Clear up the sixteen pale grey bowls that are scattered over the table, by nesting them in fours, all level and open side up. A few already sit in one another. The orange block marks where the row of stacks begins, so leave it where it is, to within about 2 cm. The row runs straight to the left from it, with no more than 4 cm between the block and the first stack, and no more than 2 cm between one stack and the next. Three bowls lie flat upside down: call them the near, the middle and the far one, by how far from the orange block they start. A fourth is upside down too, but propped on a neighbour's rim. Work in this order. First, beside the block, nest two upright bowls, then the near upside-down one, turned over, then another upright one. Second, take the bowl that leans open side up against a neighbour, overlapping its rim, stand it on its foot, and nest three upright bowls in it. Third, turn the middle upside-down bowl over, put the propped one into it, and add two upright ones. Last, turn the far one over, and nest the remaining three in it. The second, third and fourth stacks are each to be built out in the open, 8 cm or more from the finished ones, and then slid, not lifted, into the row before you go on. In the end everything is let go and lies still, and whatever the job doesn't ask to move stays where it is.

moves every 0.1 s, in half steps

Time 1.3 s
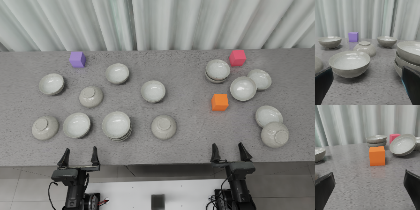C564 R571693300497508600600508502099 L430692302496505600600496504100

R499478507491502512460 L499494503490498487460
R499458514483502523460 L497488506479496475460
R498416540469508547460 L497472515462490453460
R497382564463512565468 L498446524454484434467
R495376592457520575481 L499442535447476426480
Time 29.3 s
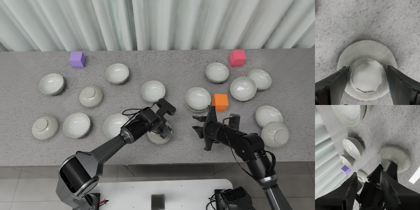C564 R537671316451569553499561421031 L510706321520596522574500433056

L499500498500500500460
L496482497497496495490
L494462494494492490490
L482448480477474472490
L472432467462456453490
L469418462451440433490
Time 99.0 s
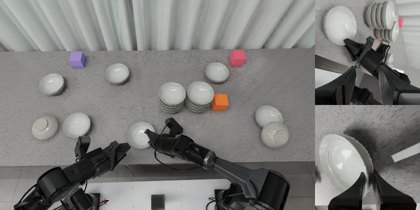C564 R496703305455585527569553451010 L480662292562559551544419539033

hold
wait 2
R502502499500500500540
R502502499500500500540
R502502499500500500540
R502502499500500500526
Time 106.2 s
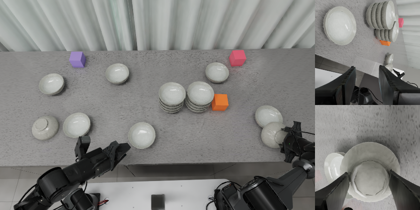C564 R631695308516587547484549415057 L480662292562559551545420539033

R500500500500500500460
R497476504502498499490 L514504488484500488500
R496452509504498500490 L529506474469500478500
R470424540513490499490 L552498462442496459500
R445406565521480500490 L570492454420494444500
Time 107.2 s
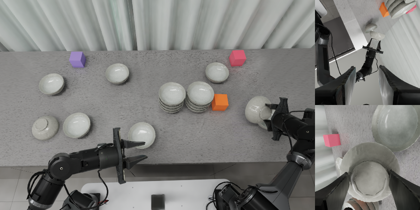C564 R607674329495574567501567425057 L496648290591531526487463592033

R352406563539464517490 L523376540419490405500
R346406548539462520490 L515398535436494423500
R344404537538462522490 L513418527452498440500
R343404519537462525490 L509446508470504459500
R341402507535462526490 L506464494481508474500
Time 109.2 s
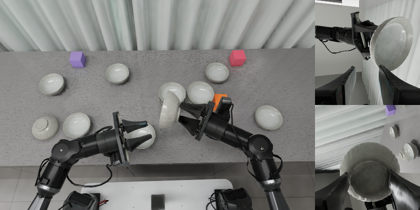C564 R520636311413511547496595470057 L499633299596499527473508596033

R496480493502496508490
R496482493502496508490
R496486493503496505490
R497492495
R498496497
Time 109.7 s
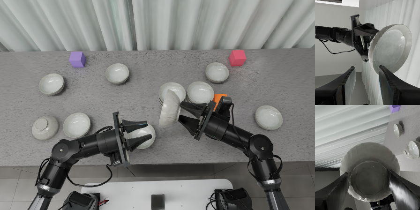C564 R519634310412507547492596471057 L499633299596499527473508596033

hold
hold
hold
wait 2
L513502507502500503500
L528506514502500508500
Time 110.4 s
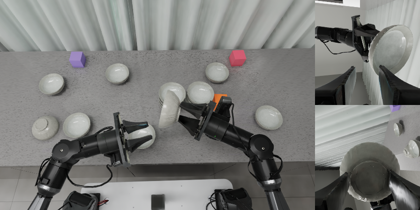C564 R519634310411507546493596472057 L501633298597499525475507596033

L542506522503498510500
L550508532503494510500
L545506527501494506500
L536504523502496503500
L520500514504496503500
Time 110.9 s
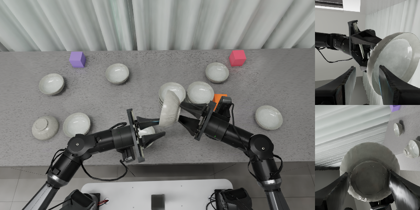C564 R519634310411507546493596472057 L509635302597504525474507596033

L509496508505496502500
L503492505
L502490503
L501492502
L501492502
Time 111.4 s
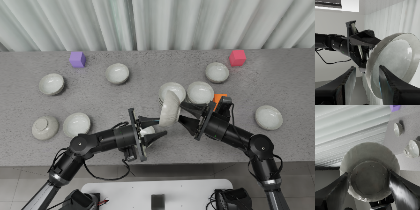C564 R519634310411507546493596472057 L510635302596503526473506596033

L499494503
L499496503
hold
hold
L500502500501500502468
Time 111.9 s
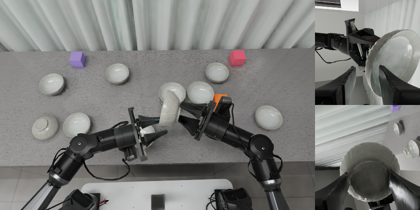C564 R519634310411507546493596472057 L510634302596503527473505596025

L500500500501500502468
L500500500500500500483
L499500498500502500491
L501502497500502500491
L500502500500502500491
L501500497
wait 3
R500502500500500500514
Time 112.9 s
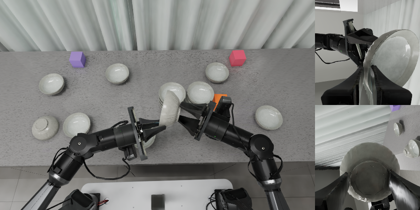C564 R519634310411507546493596472057 L510634303596503528472504596011

R500502500500500500513
R500500500500500500510
hold
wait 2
R518504499499502498500 L485504506505498504491
R537508497 L472510511508498507491
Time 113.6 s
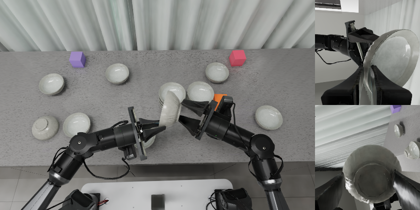C564 R521634311413507548492596472068 L509635303596504527473504596011

R558532518490512490500 L468552513528500533491
R568554535484520484500 L472590511548504556491
R582580555476530477500 L469622510561510576491
R597598570471538473500 L462638514567514586491
R608610570464542472500 L449642520566520589491
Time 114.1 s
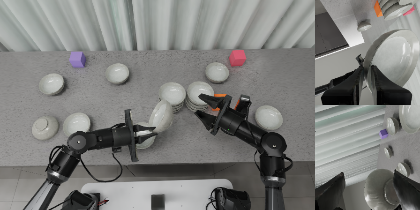C564 R538644321425523563498593463068 L503655304590536525489462592011

R618614567462544473500 L440644527565524592491
R628612556463546475500 L427640530562530594491
R636608550464548477500 L417634533560534595491
R643606534464550477500 L412622531553536590491
R649604524464552477500 L409610530547538588491
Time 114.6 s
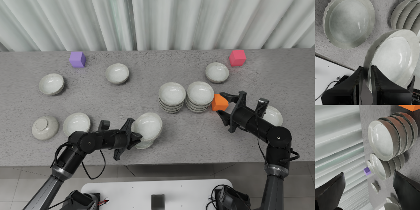C564 R563663332453550573498582443068 L487682307560575527543441569011

R653600506465552478500 L425586526536532567491
R656598495465550478500 L442566523527524549491
R656594479463550479500 L468538520518514529491
R656592467462550478500 L482518521516508516491
R654588452462550478500 L491506521514504508491
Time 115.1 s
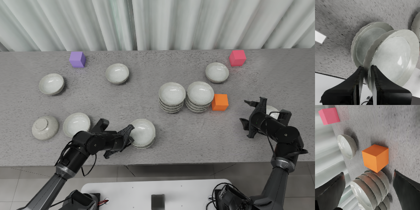C564 R592680330485571569485567428068 L479693307544586526565449556011

R654584439465550478500 L493504520513502507491
R644580430465548478500 L493504520513502507491
R636574423466544480500 L494502522513500507491
R606562436473534481500 L495500519512500505491
R582550449480524484500 L497500515508500502491
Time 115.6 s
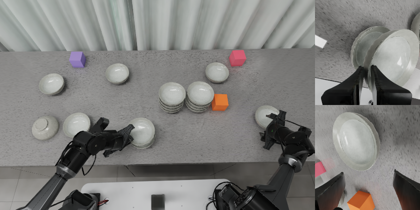C564 R616693320509584554469554422068 L479693309542586530567448554010

R550532467486514487500 L499500507
R531518478491508489500 L500500504
R520510482493504488500
R518508483494504490500
R516506484494502490500
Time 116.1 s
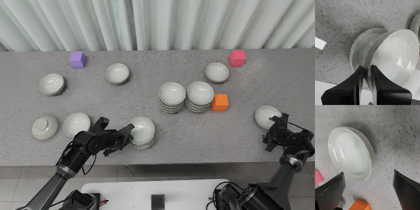C564 R619696319511585552466552422068 L479693309542585531567448553010

R516506484494502490500
R513504486495502491500
R508500491496502493500
R504496495
R502496499
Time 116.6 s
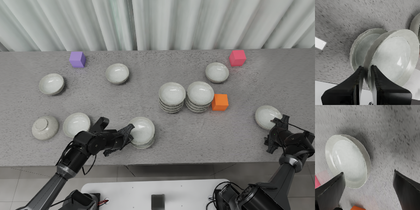C564 R621697317515586549467551420068 L479693309542585531567448553010

R498496501
R498496501
hold
hold
hold
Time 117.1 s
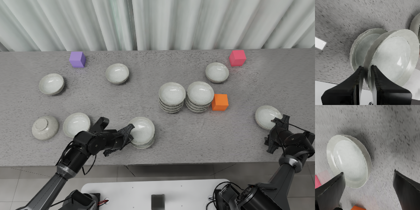C564 R621696317516586549467551421068 L479693309542585531567448553010

R501514513500498500463 L501520497
R504526523500498500463 L503540496499500503491
R507536528500500500478 L503548496
R509544525 L503546498
R507532517 L500528500
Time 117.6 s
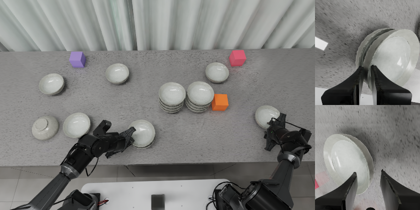C564 R621701320517586549469552420032 L479701309541586530568449553010

R505518509 L500512500
R503508505
R500506504
R499506503
R501506502
R501506502
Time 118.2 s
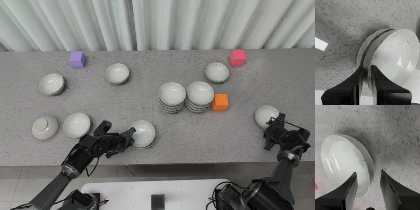C564 R622702321516586549469552420032 L479702309541586531568449553010

R501504502
hold
hold
hold
hold
R500500500499498498468 L500500500500500500523
